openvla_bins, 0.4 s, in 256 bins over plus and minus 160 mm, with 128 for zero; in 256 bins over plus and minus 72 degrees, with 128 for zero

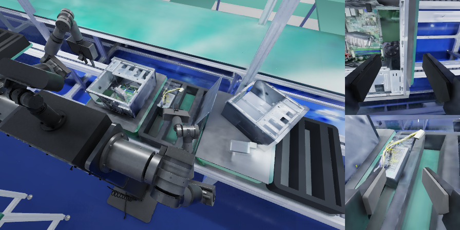R 11 -47 1040, -6 -42 91, 98 12 13, 40. L -530 -331 1039, -8 50 86, -92 -37 13, 45. Camera 1130, 0 -53 -85

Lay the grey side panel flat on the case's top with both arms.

199 169 129 132 135 152 127 128 128 128 128 128 128 143
